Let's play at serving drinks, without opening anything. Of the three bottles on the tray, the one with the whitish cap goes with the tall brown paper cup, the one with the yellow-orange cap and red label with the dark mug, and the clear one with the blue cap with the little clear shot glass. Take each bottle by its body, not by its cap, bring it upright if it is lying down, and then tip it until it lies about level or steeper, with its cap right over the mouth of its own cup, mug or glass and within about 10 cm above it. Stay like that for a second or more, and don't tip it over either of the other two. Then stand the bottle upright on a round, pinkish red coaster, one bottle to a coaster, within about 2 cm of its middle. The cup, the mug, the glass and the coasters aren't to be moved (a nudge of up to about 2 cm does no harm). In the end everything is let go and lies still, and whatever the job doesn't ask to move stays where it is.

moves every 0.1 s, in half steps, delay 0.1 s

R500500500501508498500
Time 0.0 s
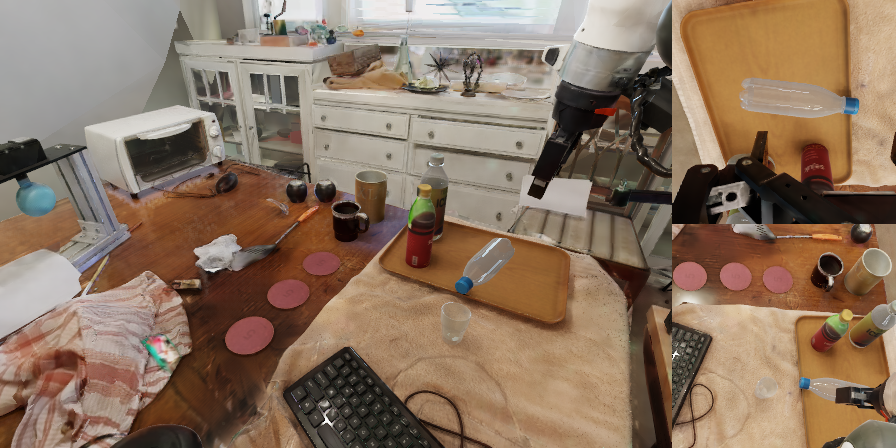C531 R580566384496599515435508425085e667466296

R500502500502516499500
R498506501506530495500
R497510503508542494500
R494516507510548493500
R492522512511552491500
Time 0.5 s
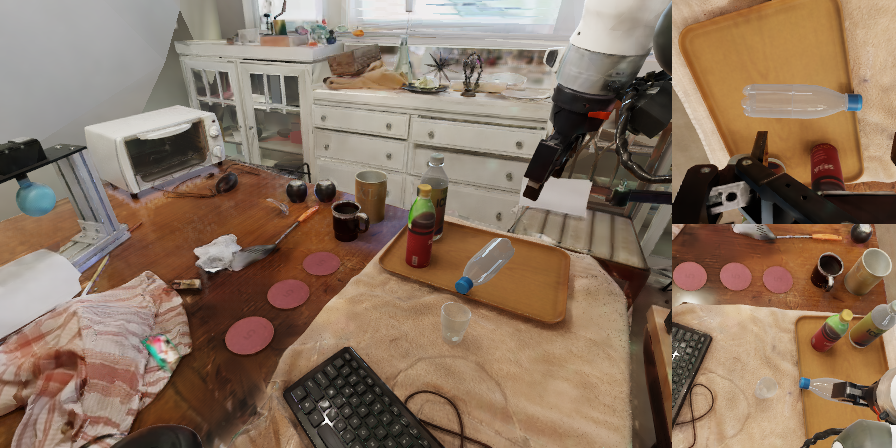C531 R579567383499599516425510435085e665465296

R489528518513554491500
R484534520514554494500
R479540523516554494500
R476546524518552495500
R472550523518552495500
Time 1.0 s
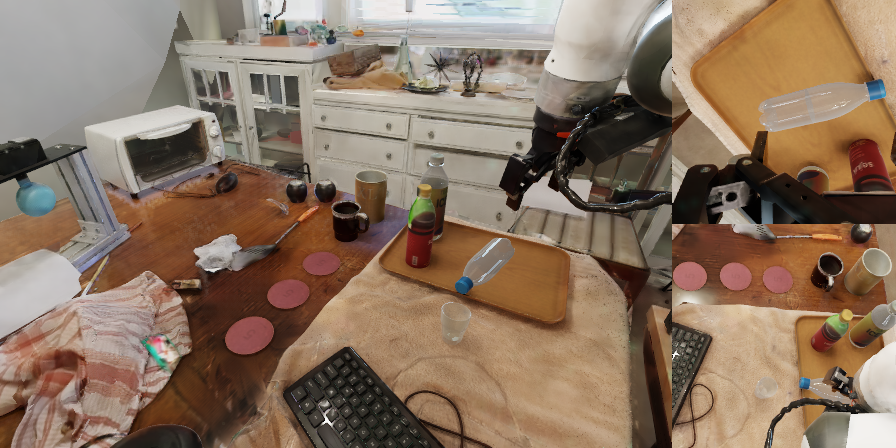C531 R577573384509597522408517463085e656463297

R470552523518552497500
R468554524519552499500
R467556526519552499500
R467558526521552500500
R467562526521552500500
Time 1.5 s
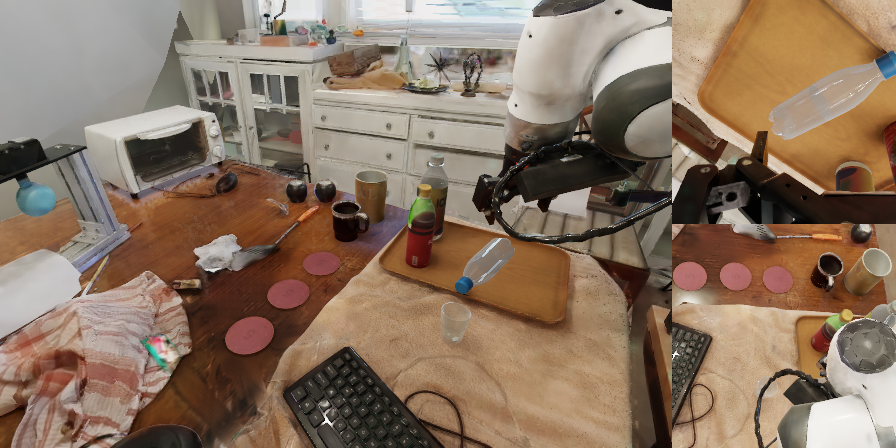C531 R573582386519594528402521497085e644461304

R468562524522550502500
R468564524522550502500
R470562523522550502500
R472560523524550503500
R477556522524550503500
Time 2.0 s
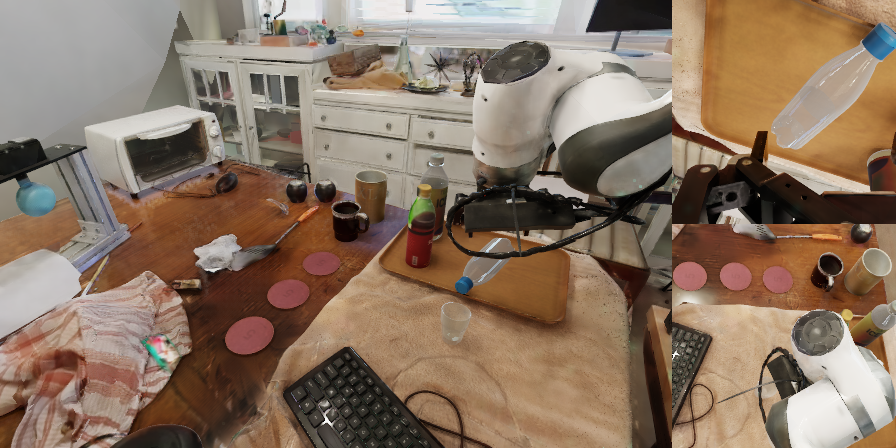C531 R569593389528590534406518530085e633462316

R481552522524546503500
R486538519518534501500
R491532518516532501500
R493524517516530501500
R496520515518528501500
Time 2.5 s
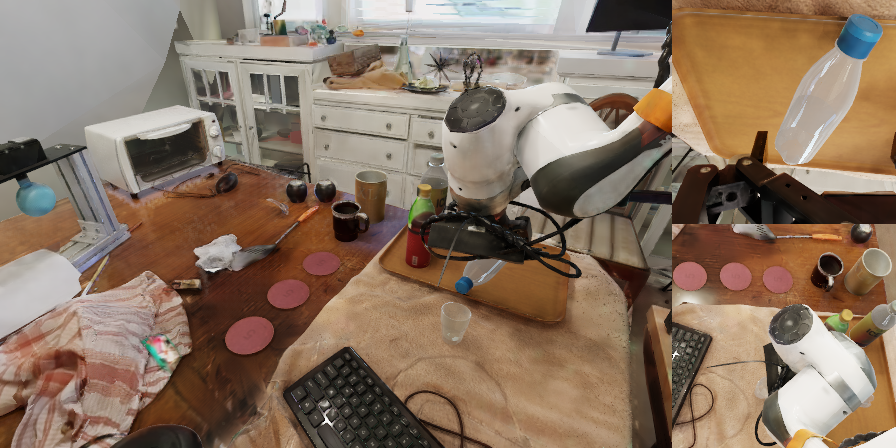C531 R567601391535586537416511554085e626465328

R495516511515522500500
R498516508515520500500
R498514508516522501500
R502514509518524501500
R502512509516520501500
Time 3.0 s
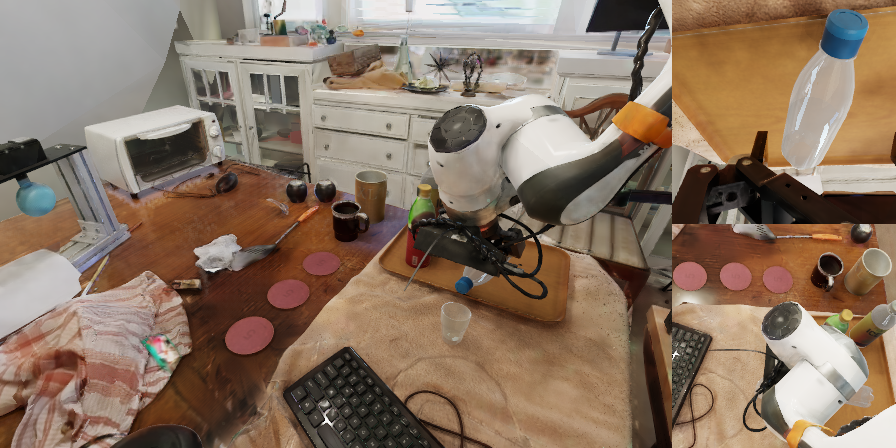C531 R567604393539584538425505566085e622467334

R500508508513514500500
R500504508509508498500
R500500508507504498500
R500498506
R500498506
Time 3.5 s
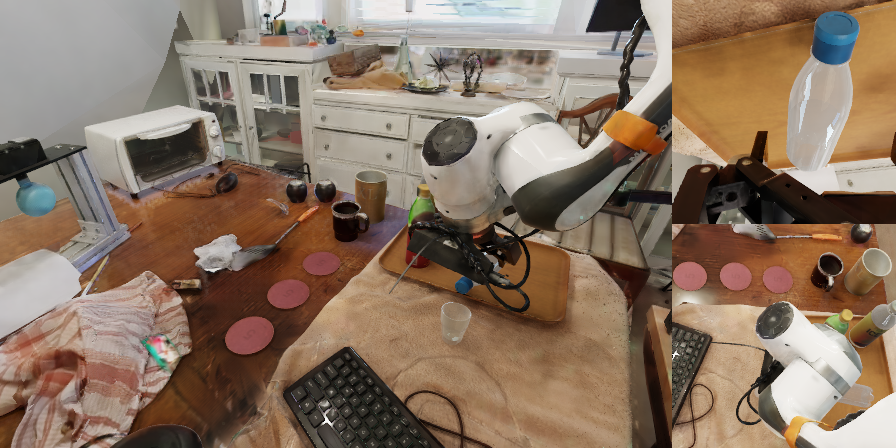C531 R567606393541582540430501572085e620469336

R501498504
R501498504
hold
hold
hold
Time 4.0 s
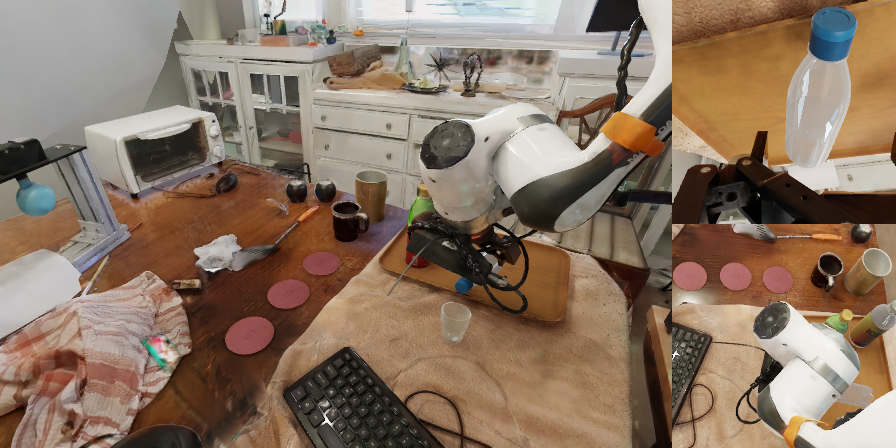C531 R567606394542581541430500572085e620469336

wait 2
R512520510
R522538519
R532558526
R534570527
R532578526494500505500
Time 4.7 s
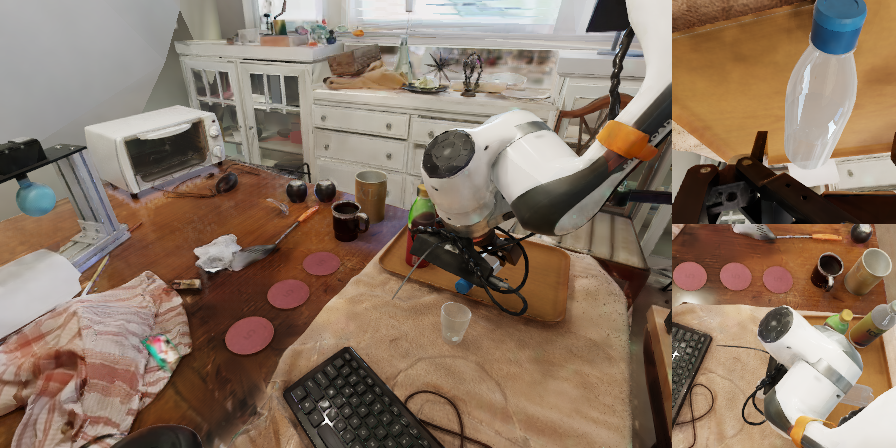C531 R569608397544579542430500572085e619470338

R533578524494500505500
R524562517494500505500
R515544513496500505500
R503526505496498507500
R496512501496498507500
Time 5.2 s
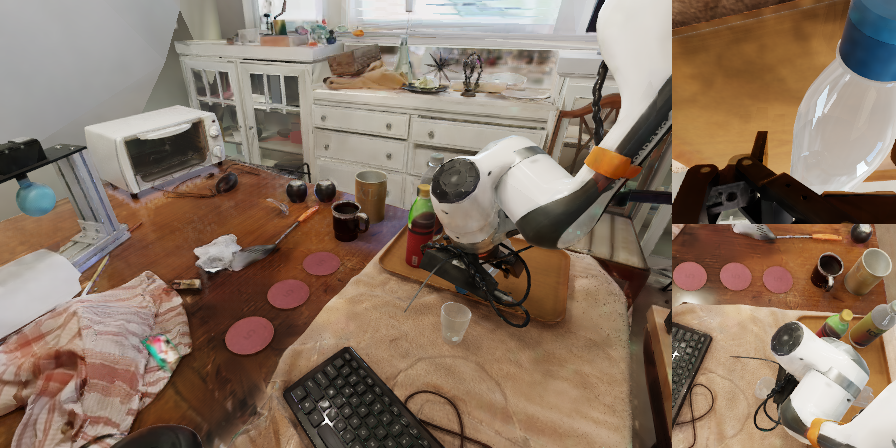C531 R576621402545579542431501572085e616475346

R494506500496500507460
R494504498498500506460
R496504499496500505460
R497504497496500505460
R499504498496500505460
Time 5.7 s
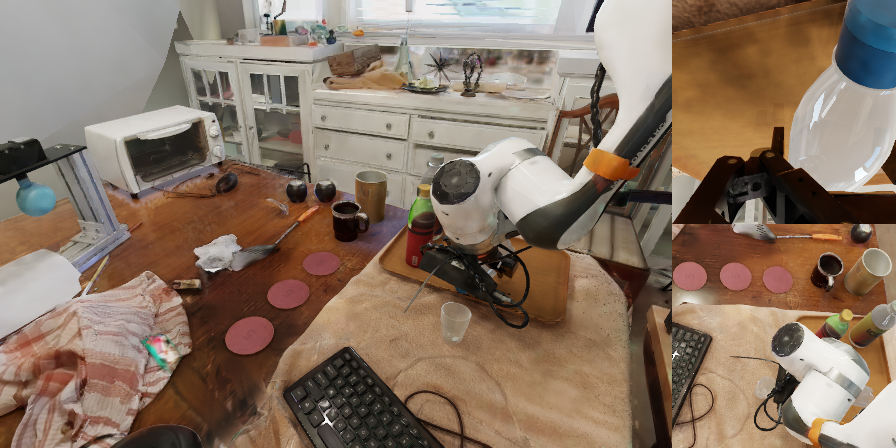C531 R576621402544580542430501572060e616475347

R501504498497500503460
R501504496497500503460
R501504496498500501460
R501504496498498501460
R501504496
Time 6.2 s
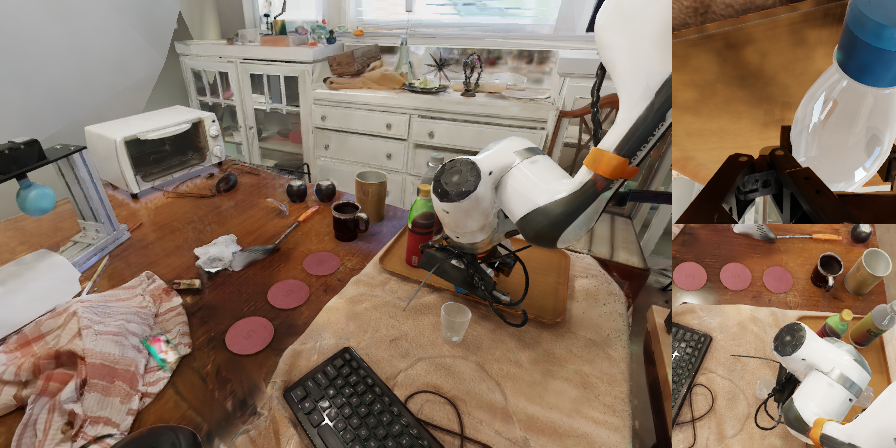C531 R575621402543580541431500572053e616475347

R501504496
R501504496
R501504496
R501482496497498503490
R501462496494498505490
R502438494483498516490
R505418491474498526490
R509404490468498532490
R517398490467498534490
R518408487467498536490
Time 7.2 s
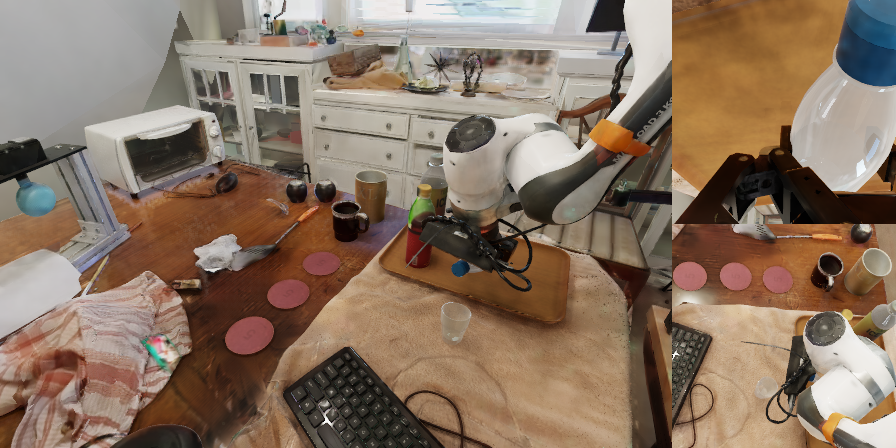C531 R573615403531591528431501573053e623471342

R516420482468496537490
R514432479468496537490
R512440479466496538490
R510444480466496538490
R507446483466496538490
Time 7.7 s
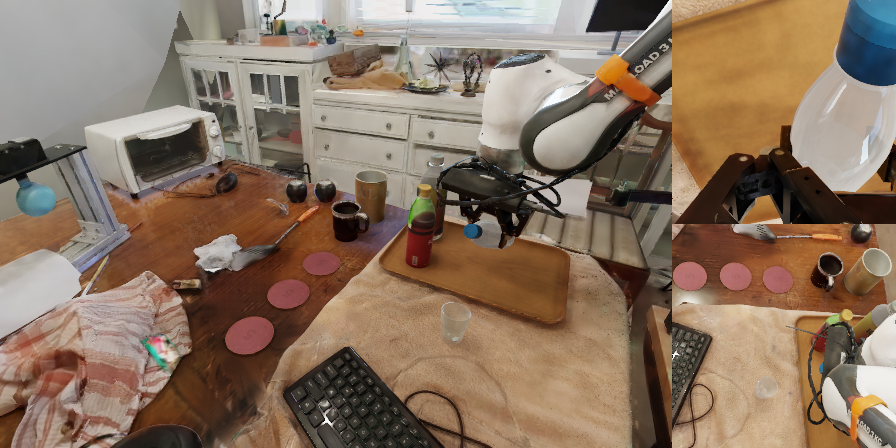C531 R573604403507600505432501573053e632465332

R507450483466496538490
R504452478464494537490
R498450479462494539490
R491450481461494541490
R485450481459496542490
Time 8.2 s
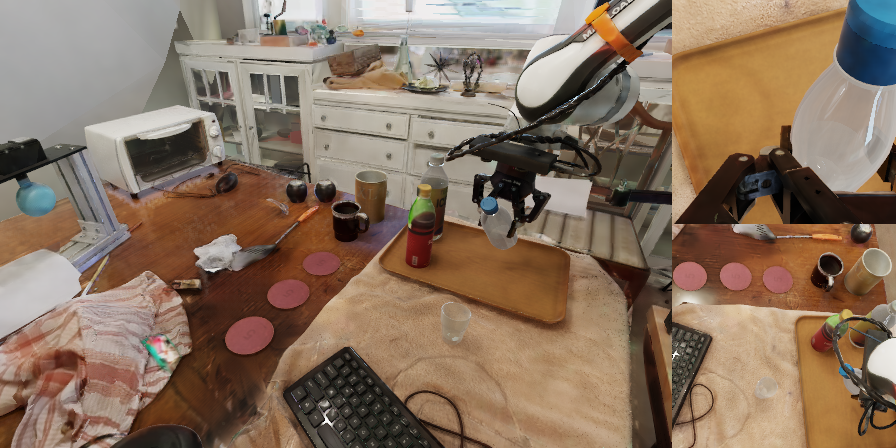C531 R576598402483597484432500573053e635464329

R482452484458496544490
R477458485457496546490
R474464488457494546490
R474470490457494546490
R473472494457496548490
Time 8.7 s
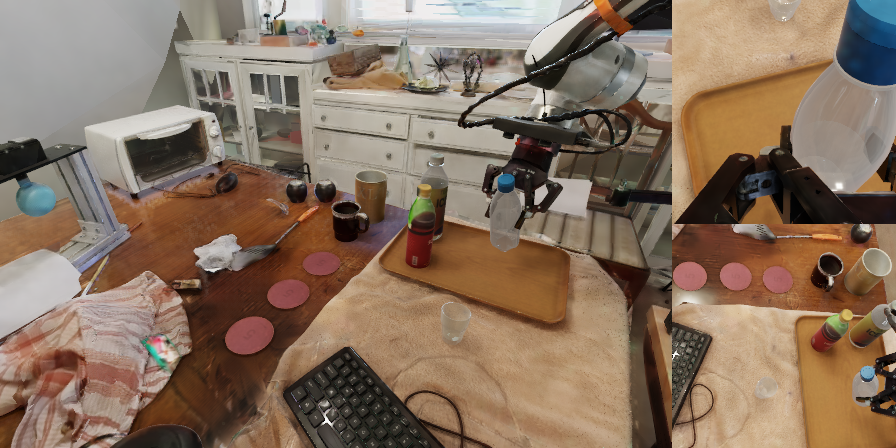C531 R576593400463586465432501573053e637464333

R470474495457496548490
R470474495457496548490
R471476498468496537490
R473478500480496525490
R471476498489498518490
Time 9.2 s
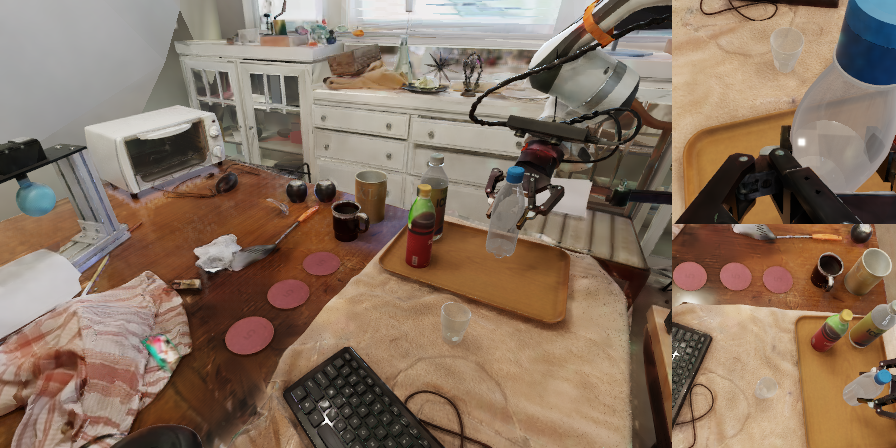C531 R576592400445564446431502573053e638469347

R471470494492498512490
R473468492495498511490
R476468491495496511490
R479474492496498507490
R487484494
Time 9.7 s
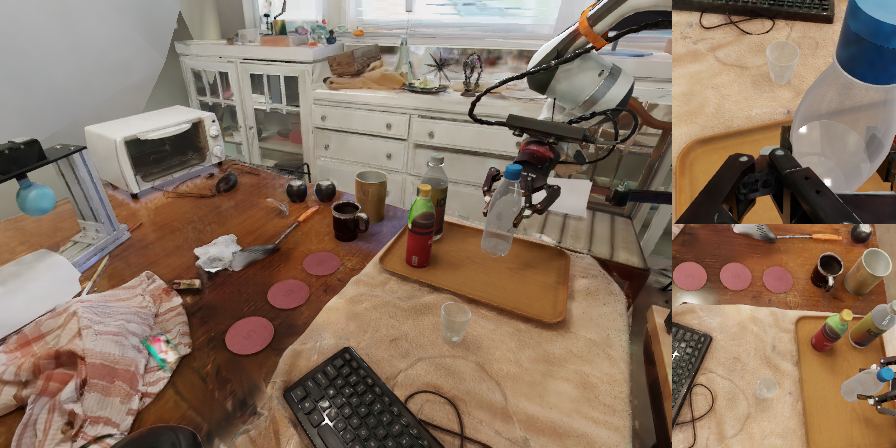C531 R574590400442559444431500572053e638471350

R491492495
R497498495
hold
hold
hold
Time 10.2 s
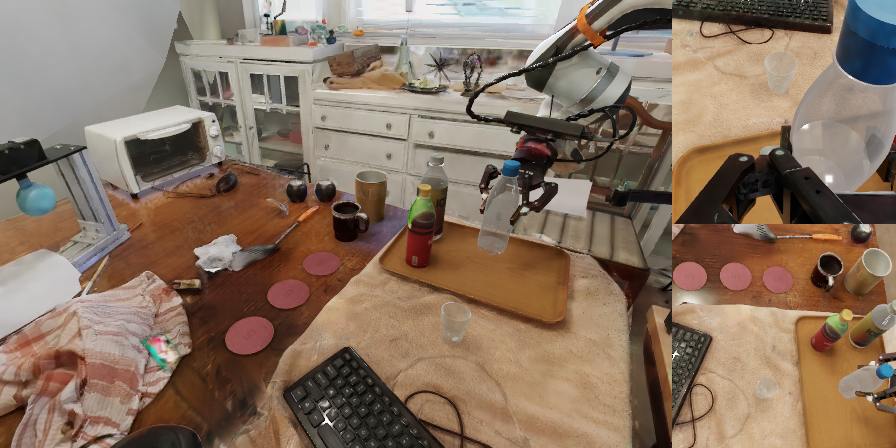C531 R572589399441557443430500572053e637471349

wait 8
R496492486512494489490
R490484478523488480490
R486484469532484470490
R483486460538482463490
R484492456541482460490
R488500455543484458490
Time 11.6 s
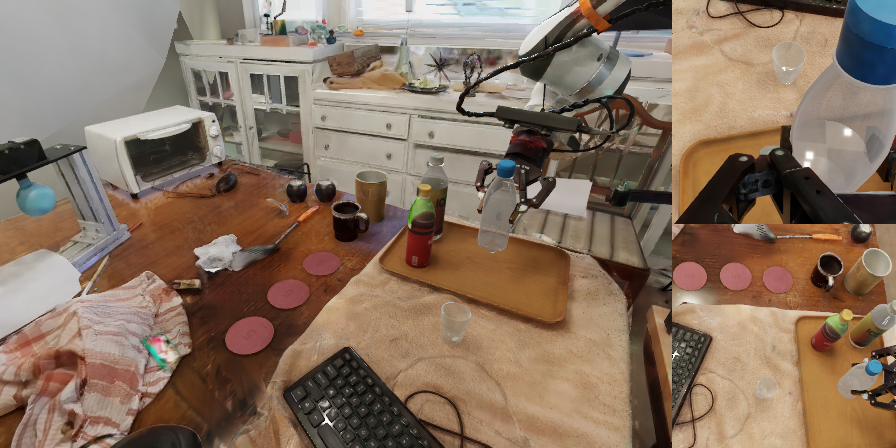C531 R569587396453571447426501567053e636467341

R491508458543486458490
R494514463543486458490
R495518467541486458490
R493518473541486460490
R492520479541488460490
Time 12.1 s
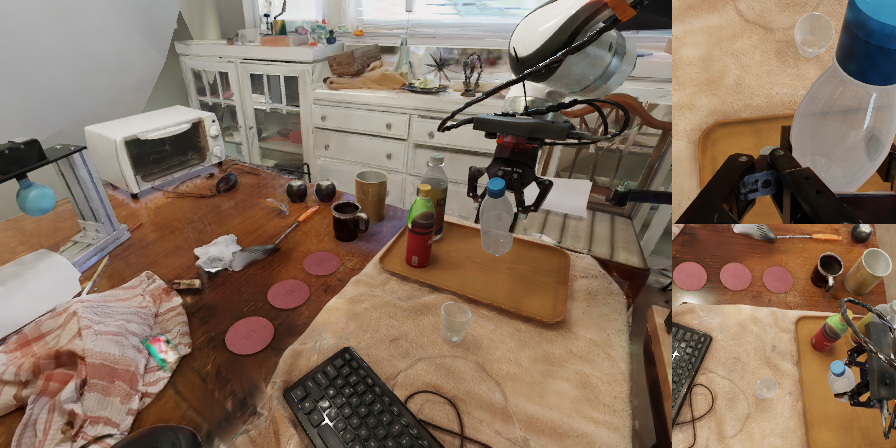C531 R566588387479590463421506561053e636463326

R490520483539488459490
R491520487539488459490
R489518488539488459490
R487518494538488461490
R487518496538488461490
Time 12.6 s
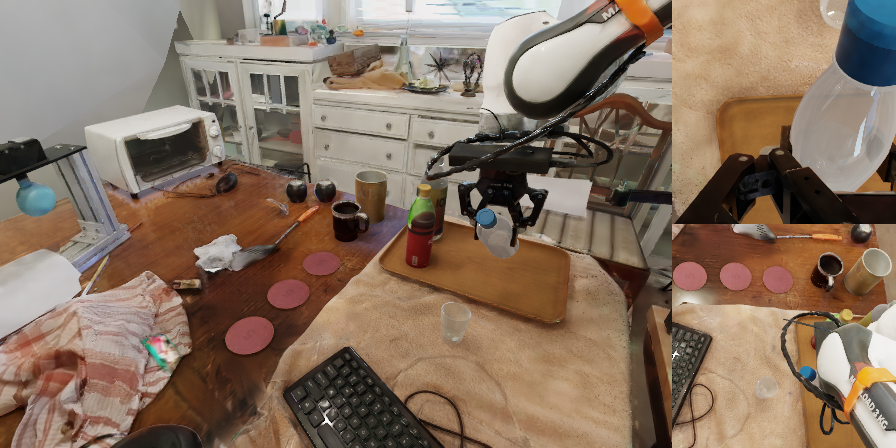C531 R566591381507598483420516558053e634462320

R484520499536488461490
R483524501533490460490
R482524503531490459490
R477522508529492458490
R472520511529492458490
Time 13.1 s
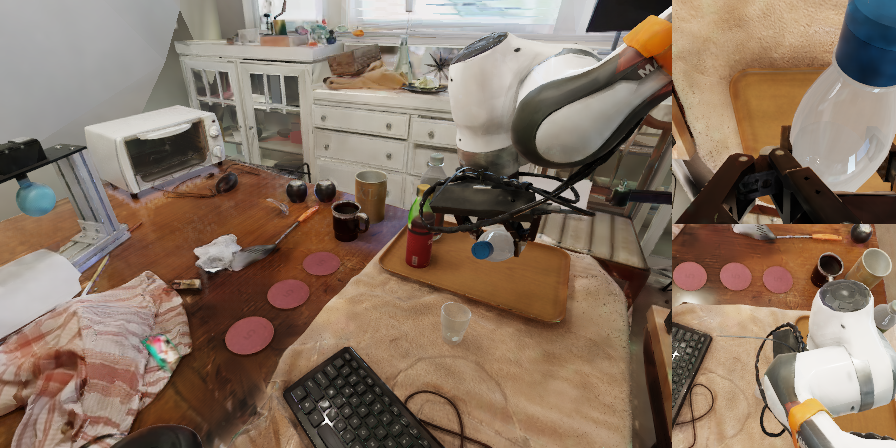C531 R568594379533594507423523560053e630463321

R468520511527492458490
R467520513527494458490
R466520515527494458490
R466520515527496458490
R466518515527496456490
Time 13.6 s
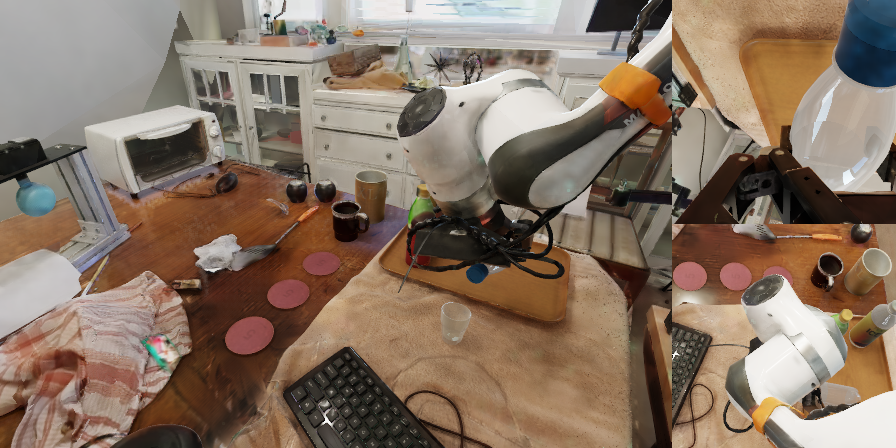C531 R569595379557578526429531564053e620467331

R465518513518498468490
R465518513509498482490
R468516516502498492490
R475508520
R478504517499496498490
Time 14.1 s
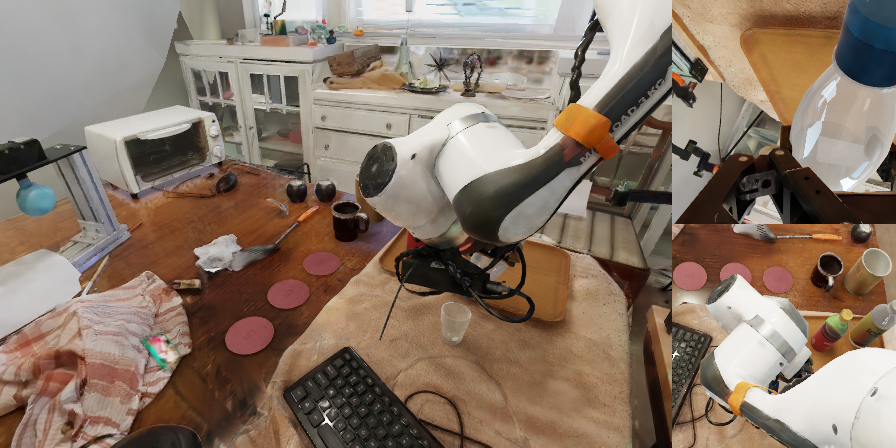C531 R567597379568566533435534568053e610474338

R479504515497494497490
R483506510497494497490
R488508505495494496490
R493506502497496497490
hold
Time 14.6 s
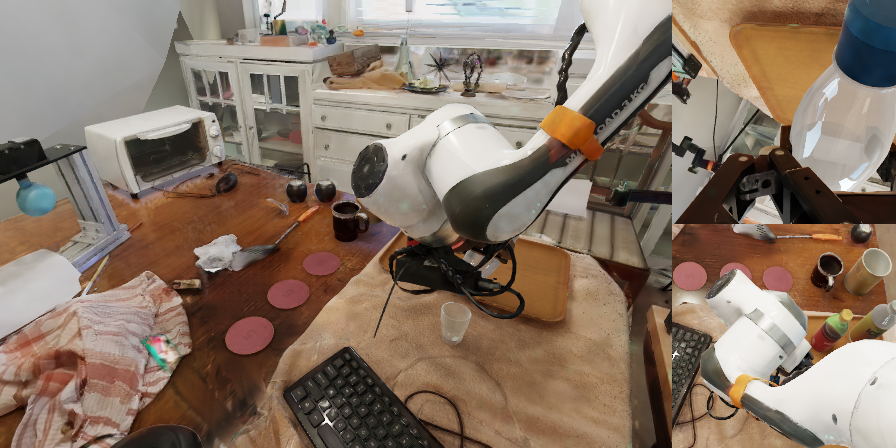C531 R565597381568565534434534567053e609475339

hold
R501496498
R502496499
R502496499
R502496499
R502496499
R502496499
R502496499
R502496499
R502496499
R502496499
R502498499
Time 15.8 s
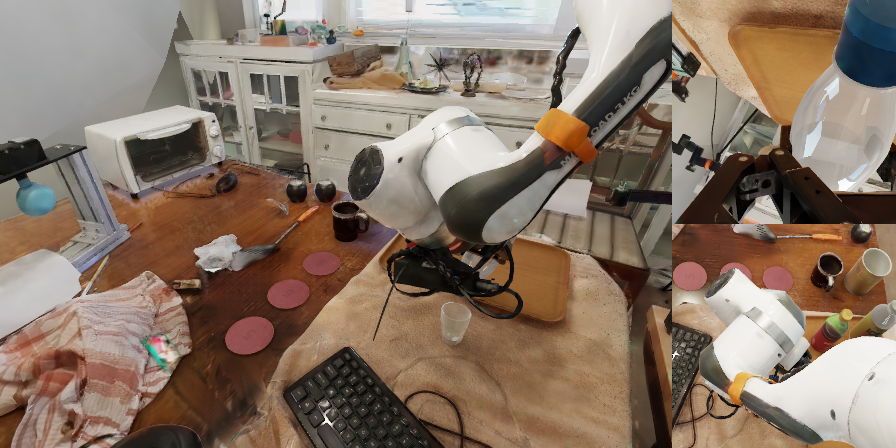C531 R564598381568565534434535566053e608476340

hold
R504500499
R505502497
R505502497
R504502499
hold
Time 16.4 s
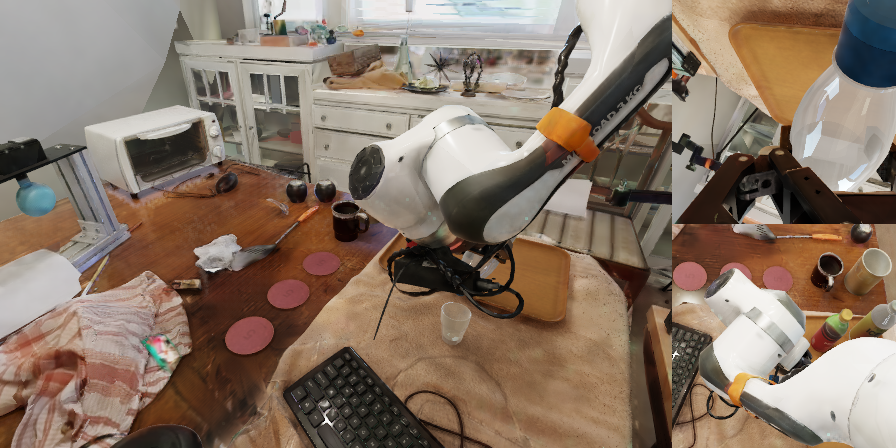C531 R564597381568565534434535566053e608476340

hold
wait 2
R498500499490500514490
R496498499478500525490
R494494498468500537490
R494486498467500542490
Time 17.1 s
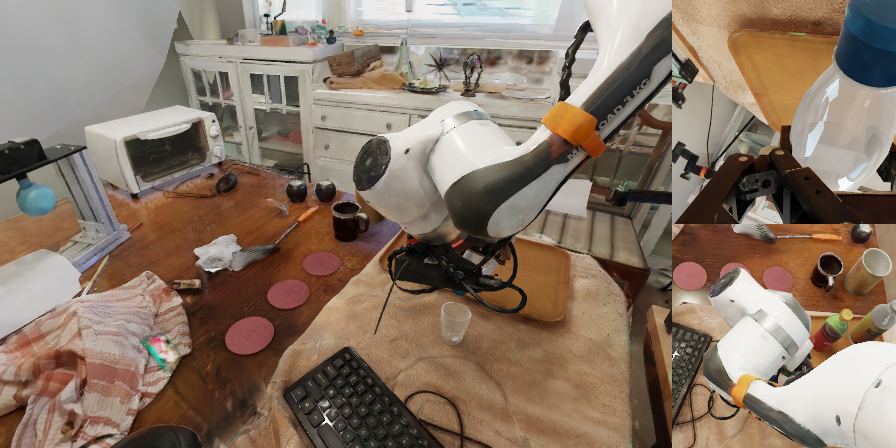C531 R564598380565570530432535564053e611474338

R490480497466500544490
R485480494467500542490
R474482490467502542490
R464484487466502544490
R451484488466502544490
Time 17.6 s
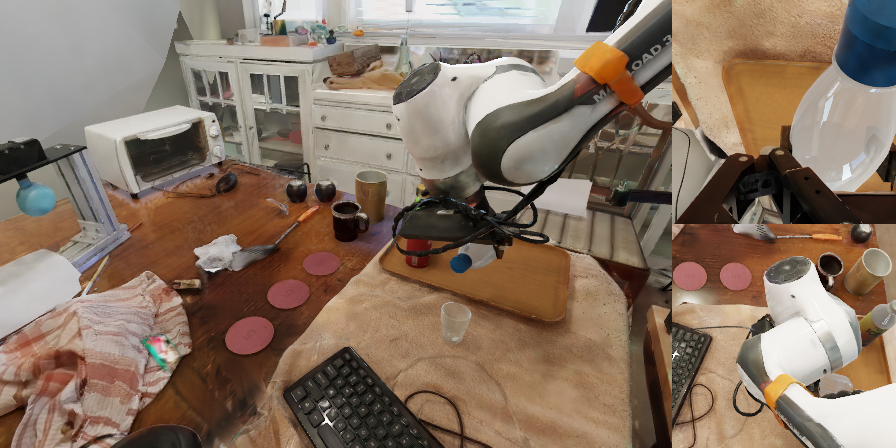C531 R561595380544589512424530558053e622467332

R443484489468502545490
R431484492469504543490
R423484492467506542490
R410484493467506542490
R397484495467506542490
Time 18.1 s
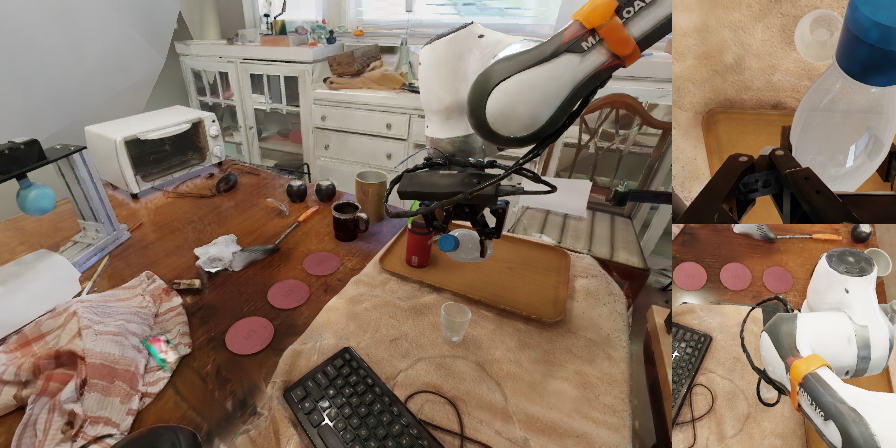C531 R550592376520598491419521554053e626465328

R416486501474506532490
R410490501475506530490
R400494500473506530490
R402498501473506528490
R391498502473508528490
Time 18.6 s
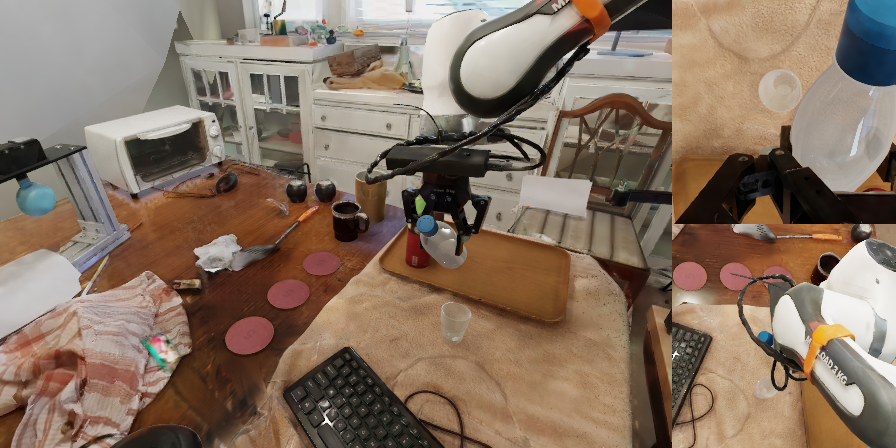C531 R538589373500597477416513553053e626466331

R385500502471508529490
R381498501471508529490
R375500499471508529490
R373500498471508529490
R370500497469510528490
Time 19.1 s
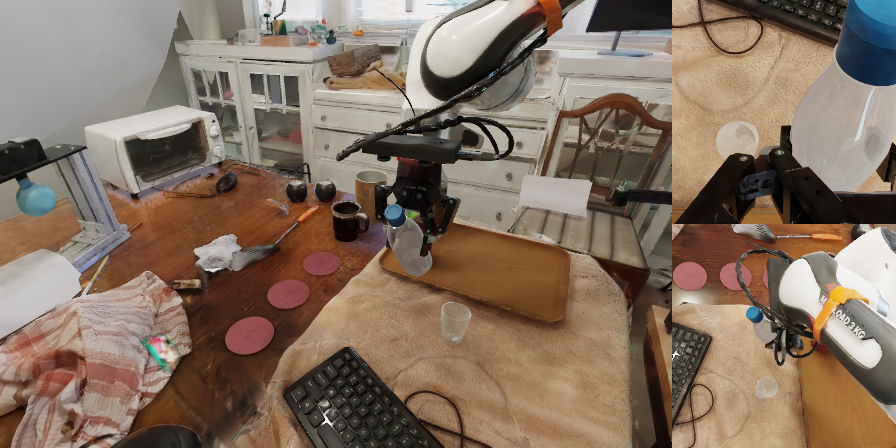C531 R524588371486593465416508554053e622469337

R397502503475508522490
R397502503475508522490
R393502504475508522490
R379500500472510525490
R401502504478510519490
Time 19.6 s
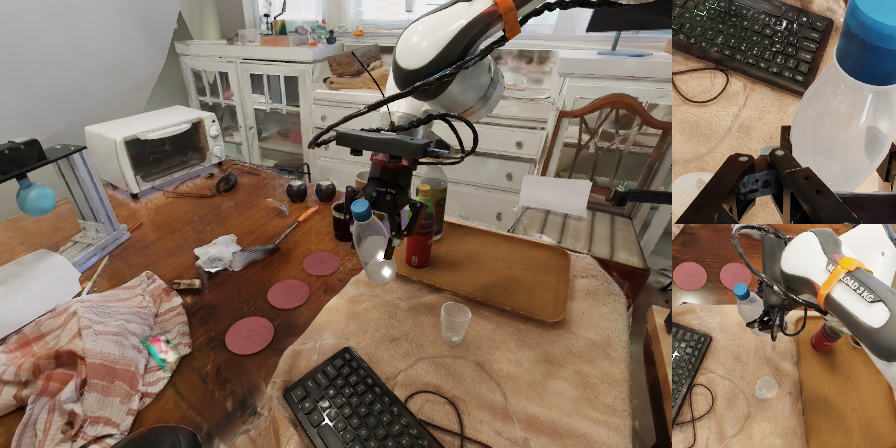C531 R507587368473584453417504555053e617474346

R397506503475510520490
R391506503475510520490
R379506500472510523490
R399508504478510519490
R395512503476510518490
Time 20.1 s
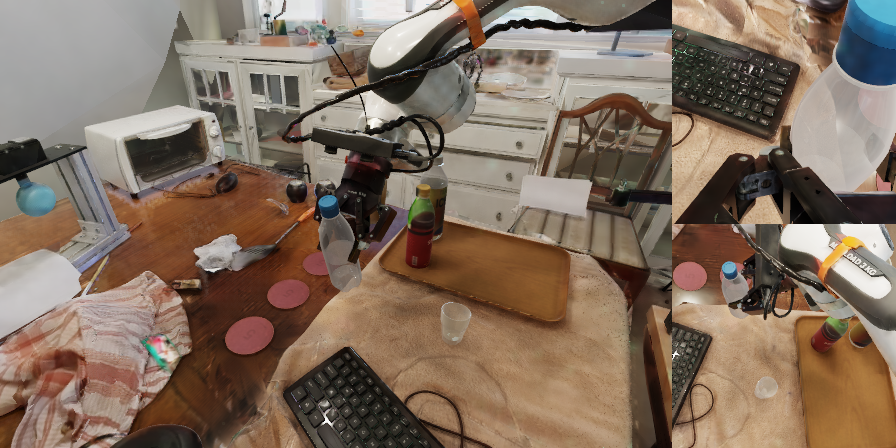C531 R492586366463576446418501557053e612481353

R389512501476510518490
R377512500473512521490
R399512504477510516490
R396518505479512515490
R392522506482512511490
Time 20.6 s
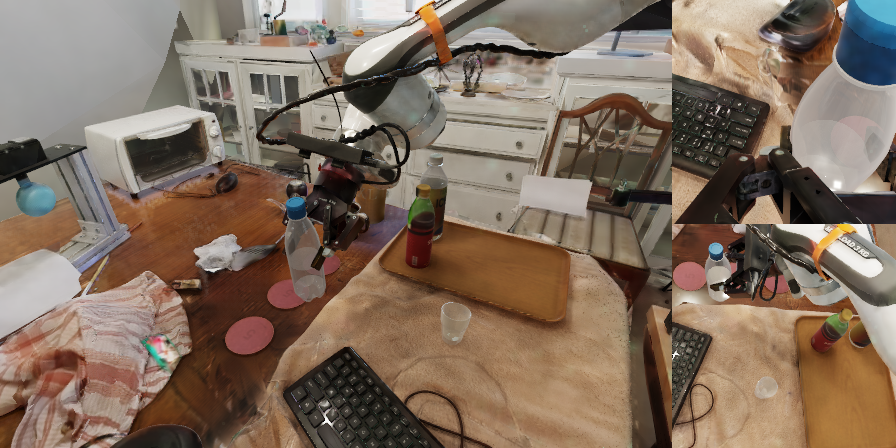C531 R478587364456566440419499559053e606490360

R380522505482514511490
R401520504485512508490
R401532504486514504490
R400542508487516500490
R393550510490516499490
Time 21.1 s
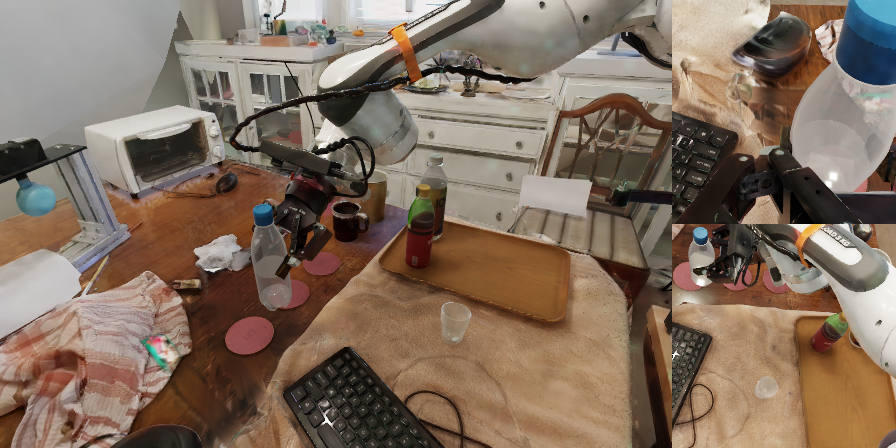C531 R464589361450561438420496560053e599499362

R413548512490514497490
R435566514492512498490
R455576520493510496490
R468580524493510494490
R474578526495510494490
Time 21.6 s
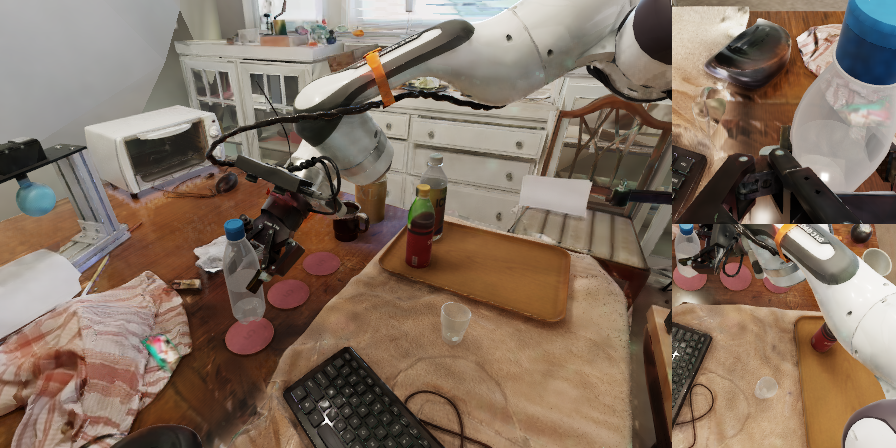C531 R453594359448559438422497563053e591508362

R477570522495508496490
R478562519497508497490
R480552517497506497490
R482550518497506497490
R484548518497506497490
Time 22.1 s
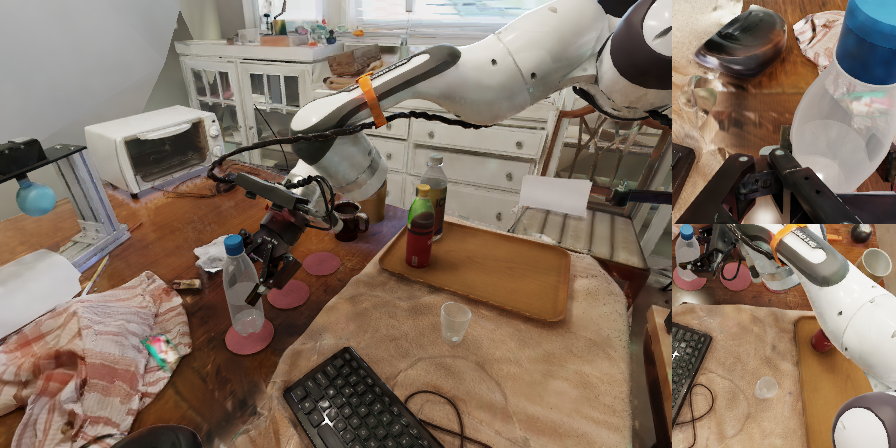C531 R452601360448558438423498563053e589513363

R486550519499506498490
R489552518499506498490
R489550518499506496490
R489544516497506495490
R489538516497506495490
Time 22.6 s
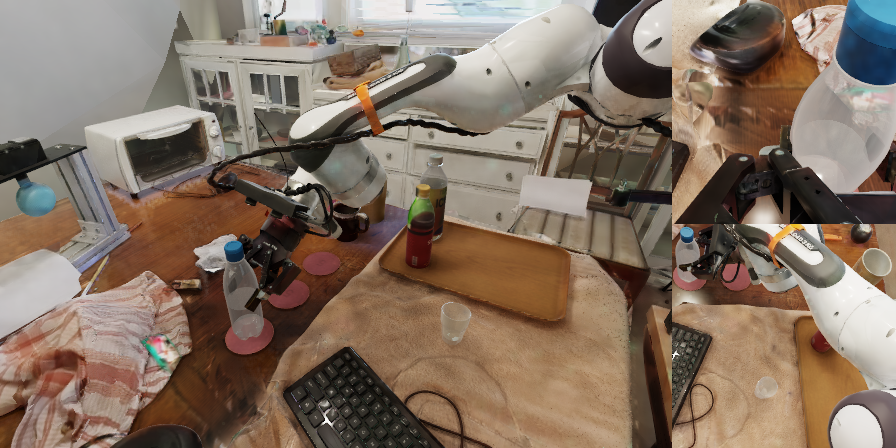C531 R451605360447558438423498564053e588516363

R489534516497506497490
R491532516497506495490
R491532516497506495490
R492530514497506495490
R493522508
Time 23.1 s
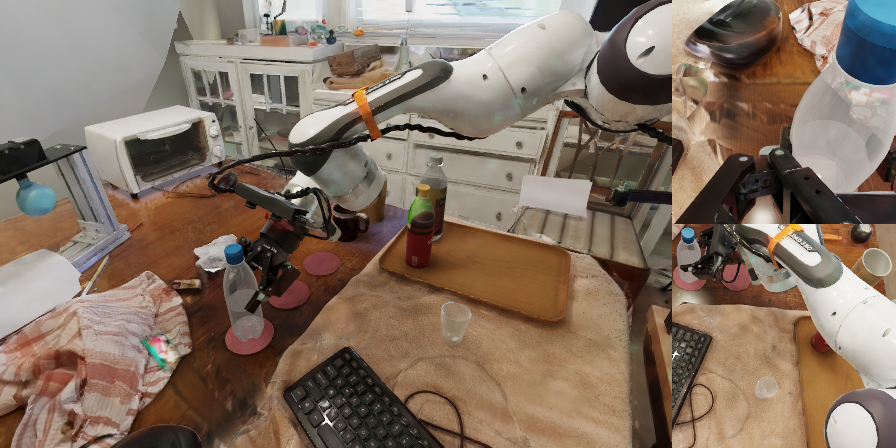C531 R451607362447558438423498564053e587518363

R495510503
R498508501
R499508502
R499508502
R500508500
